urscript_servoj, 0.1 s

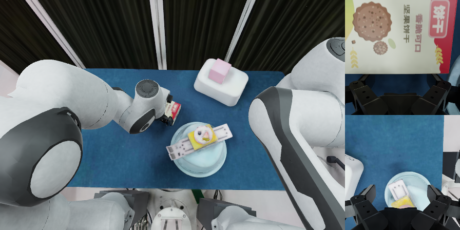R joints 0 -40 1 -153 -1 113 45, 334 -250 298, -1 -2 -100, -100 -2 1, 85. L joints 10 12 -25 -153 19 166 -60, 400 109 32, 5 -2 -100, -30 -95 1, 85. Camera 110 8 858, 36 4 -93, 10 -99 -1
servoj([-0.0065, -0.6946, 0.0135, -2.6706, -0.0136, 1.9701, 0.7771]) # right
rq_move(0) # right
servoj([0.1691, 0.2106, -0.4396, -2.6712, 0.3349, 2.9043, -1.0556]) # left
rq_move(0) # left

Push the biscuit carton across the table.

servoj([0.1397, 0.2548, -0.4118, -2.5901, 0.3637, 2.8570, -1.0717]) # left
